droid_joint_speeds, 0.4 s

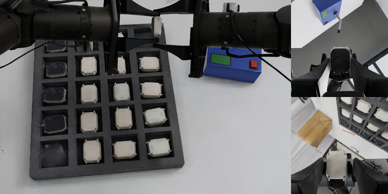R joints -6 95 -60 78 53 33, 350 -56 232, 31 85 -42, -82 2 -57, 53. L joints -15 104 -68 -90 52 -29, 348 -34 240, 19 -93 -30, 82 -1 57, 37. Camera -10 0 724, 41 -5 -91, -1 -100 5

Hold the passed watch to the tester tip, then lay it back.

[0.00, 0.02, -0.01, 0.00, 0.02, -0.01, 0.52, 0.00, 0.00, 0.00, 0.00, 0.00, 0.00, 0.74]
